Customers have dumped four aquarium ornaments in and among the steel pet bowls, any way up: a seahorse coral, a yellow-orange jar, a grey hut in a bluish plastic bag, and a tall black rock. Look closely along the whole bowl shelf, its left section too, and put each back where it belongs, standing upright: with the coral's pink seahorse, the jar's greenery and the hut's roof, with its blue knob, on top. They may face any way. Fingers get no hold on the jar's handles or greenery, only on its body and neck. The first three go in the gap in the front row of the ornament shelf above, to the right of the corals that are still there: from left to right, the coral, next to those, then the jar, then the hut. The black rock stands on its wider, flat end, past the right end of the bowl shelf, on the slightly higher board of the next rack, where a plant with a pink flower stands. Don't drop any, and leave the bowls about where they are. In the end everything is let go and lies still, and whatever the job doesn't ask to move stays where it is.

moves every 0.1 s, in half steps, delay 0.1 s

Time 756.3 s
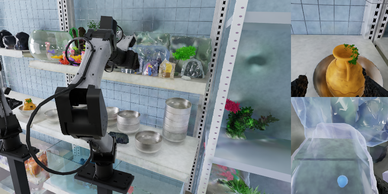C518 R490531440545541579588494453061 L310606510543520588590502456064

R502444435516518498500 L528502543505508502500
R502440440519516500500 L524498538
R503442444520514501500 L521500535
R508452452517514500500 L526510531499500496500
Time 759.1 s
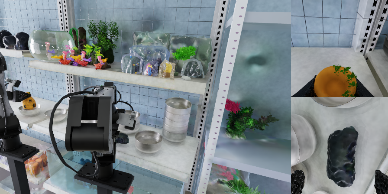C518 R476605435518584551486554417080 L319595520549521585587496451035

R492480526515500505500 L493438498511502507490
R494480525515500505500 L494442500512502509490
R492480526514500503500 L492442501512502510490
R495482521512500504500 L492442501512502510490
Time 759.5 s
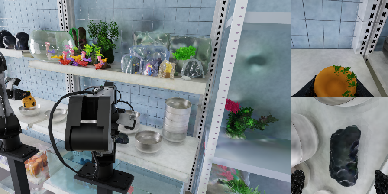C518 R476604437518583553485556418080 L319595520549522585587495451035

R495486515510500503500 L492442501512502510490
R495490510 L492446501512502510490
R498492505 L494460500511502507490
R499494503 L497484497505502502490
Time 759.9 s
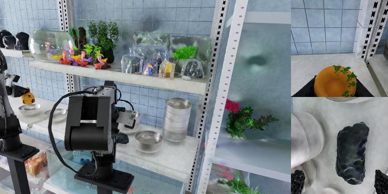C518 R475603439517581556484558420080 L317587520547520586587501451035

R500496500 L501500497
R500496500 L504502499
R498496501 L504502499
R500496500
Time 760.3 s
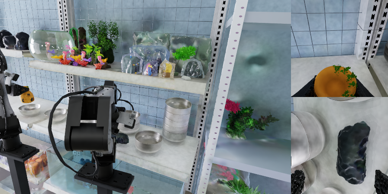C518 R475603439517581556483558420080 L317587520548520586587501451035

R500496500
hold
hold
hold
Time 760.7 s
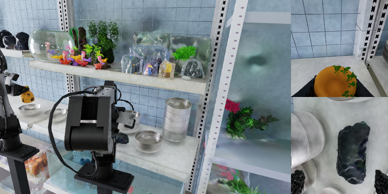C518 R475603439517581556483559421080 L318587520548519585587502450035

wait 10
L508506493499502496490
L518508485496506495490
L544504457496510489490
L570502428495514485490
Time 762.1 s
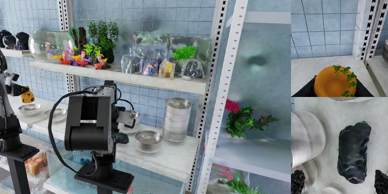C518 R475602439517581556483559421080 L319587519550519584586500449035

L600488394498516484490
L622470371503518484490
L634460365505516483490
L640462363503512480490
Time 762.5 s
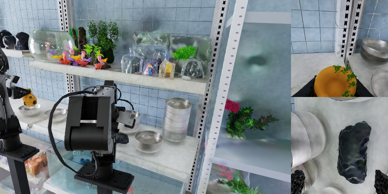C518 R475602439517581556483559421080 L333585503556517581583496444035

L646470367496510478490
L647472371489508476490
L648470381482510481490
L650472385476510481490
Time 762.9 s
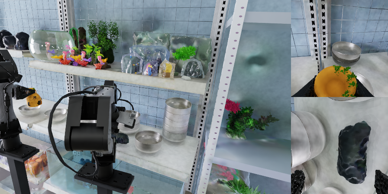C518 R475602439517581556483558421080 L352577485559515579581496441035

L647472390468514488490
L645478395459518491490
L634476401451522499490
L619462406449524506490
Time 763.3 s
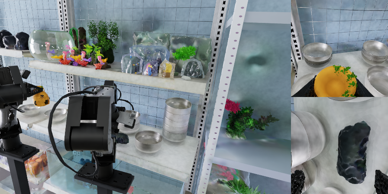C518 R475603439517581556483558421080 L374569470566523571574495433035

L602452412449526506490
L588454420448524502490
L571456432449520499490
L560452442456516501490
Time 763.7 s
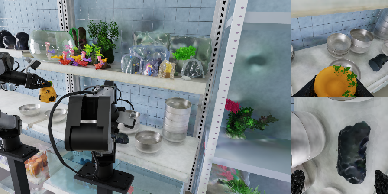C518 R475603439517581556483558421080 L393558454580537547555484418035

L548442463465508502490
L546434479472504499490
L550428497478496497490
L554422508482490496490
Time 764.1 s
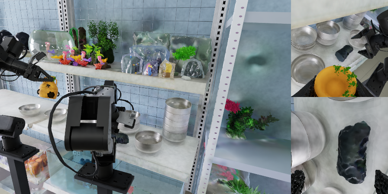C518 R475603439517581556483558421080 L403549443586545523539471413035

L563410516488484491490
L567398527493474488490
L579386531500466483490
L589374534505458479490
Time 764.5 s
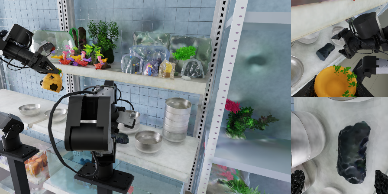C518 R475603439517581556483558421080 L415539437586549512532463413035

L603362533509452473490
L612350534512444468490
L621346535519436464490
L625342536524430460490
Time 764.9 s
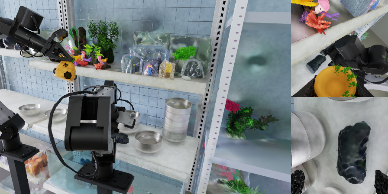C518 R475603439517581556483558421080 L434523432586547519537467413035

L626352550532422459490
L625360564539418461490
L606390594547416470490
L590420614553416481490
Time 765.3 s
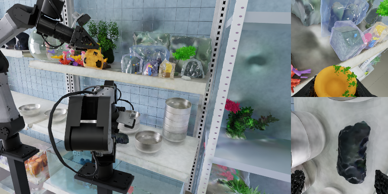C518 R475603439517581556483558421080 L461510434581536547556478420035

L552458615546426492490
L524474608540436498490
L497472592530448496490
L488460574526456489490
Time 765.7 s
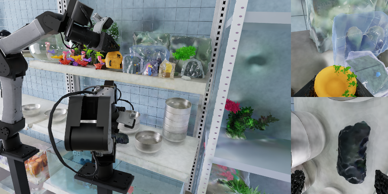C518 R475603439517581556483558421080 L472514447564530571575499433035

L488458555520464484490
L490464544518468485490
L493476534514472485490
L492484531510476486490
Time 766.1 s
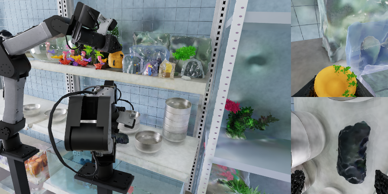C518 R475603439517581556483558421080 L473513452558525578580503439035

L490492525508478487490
L487500522507480489490
L485500518507482489490
L479492518506482487490
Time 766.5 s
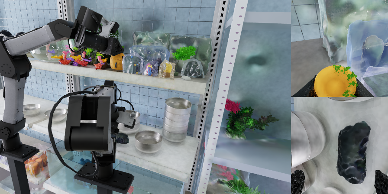C518 R475603439517581556483558421080 L475516453556524579581504441035

L474490518506484487490
L472494516507484491490
L472498516506484494490
L472500516505484496490
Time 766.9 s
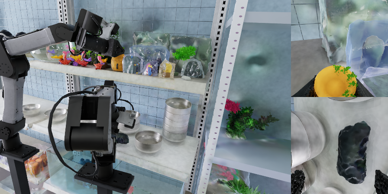C518 R475603439517581556483558421080 L475516453557522579581501442035

L474500516506484498490
L474500516506486498490
L474500516506486500490
L474500516506486500490
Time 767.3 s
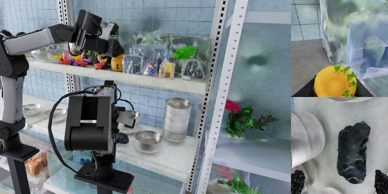C518 R475603439517581556483558421080 L475516453557521579581500442035

L474500516504486501490
L476500515505486502490
L478500514505486502490
L483500511503490503490
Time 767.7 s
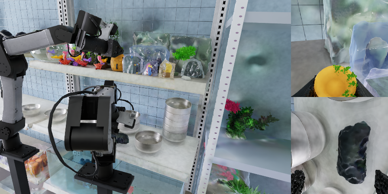C518 R475603439517581556483558421080 L473516454554520582583500445035

L488500507503494503490
L493500505
L496500501
hold
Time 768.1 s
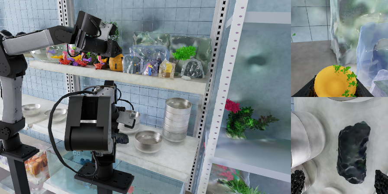C518 R475602439517581556483558421080 L471516455551519584585502447035

hold
hold
R505496509506504498500 L500500500500500500516
R511492517511508496500 L500500500500500500516
R496516525506504498500 L496502499499500503515
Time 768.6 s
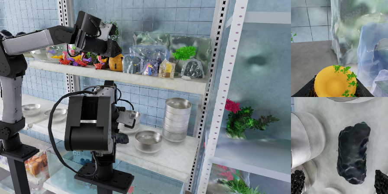C518 R476602439518581556483559421080 L471517456551519584585503448049

R477544530501498502500 L494500496498498501500
R480574526479496507500 L484494485
R492600518461500510500 L473490473499496498500
R501588515460502512500 L458486455500496500500
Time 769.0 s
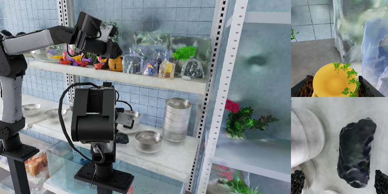C518 R475612442518588545482548414080 L468517455548520585586507450050

R499568515469500515500 L448484438500496500500
R496542518480498516500 L452468426498498494500
R495528523484496514500 L456452424496500489500
R495524517488496513500 L469446439495502481500
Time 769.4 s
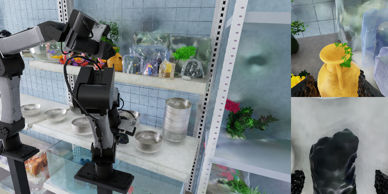C518 R476620443516594531478534409080 L462514445549521585585510448050

R495524510489496510500 L489462451494502483500
R493516505493496509500 L506492468497500491500
R492512503496496508500 L510496480495500493500
R492508503498496507500 L514502485495500493500
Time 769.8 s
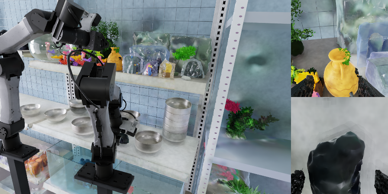C518 R476622444514595527477530407080 L459509441550519584585505448050

R492508501498496505500 L515502484495500493500
R494508500498496505500 L517502483497502492500
R494508500498496505500 L520500484497502492500
R494506500499496504500 L518502485497502492500
